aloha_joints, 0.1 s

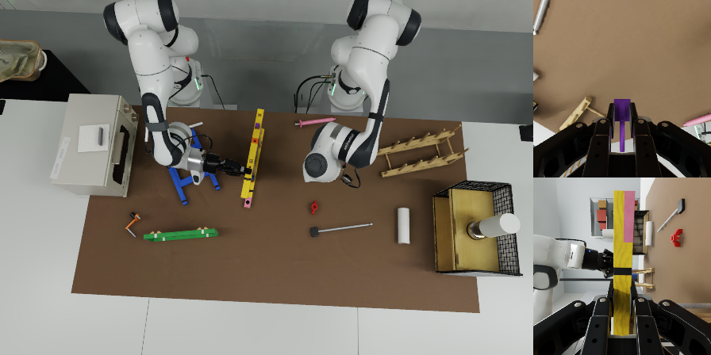R joints 5 10 7 -136 109 105 -58, 504 -42 190, 20 98 0, 0 0 -100, 19. L joints 4 7 -28 -108 20 93 13, 492 294 179, -21 36 -91, -63 -76 -16, 20. Camera 875 42 1449, -27 -1 -96, -4 100 0
[0.076, 0.120, -0.484, -1.893, 0.341, 1.631, 0.222, 0.22, 0.080, 0.169, 0.127, -2.377, 1.902, 1.834, -1.015, 0.22]

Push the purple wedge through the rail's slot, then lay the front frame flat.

[0.058, -0.014, -0.504, -2.008, 0.256, 1.696, 0.134, 0.00, 0.081, 0.170, 0.127, -2.379, 1.901, 1.837, -1.014, 0.00]
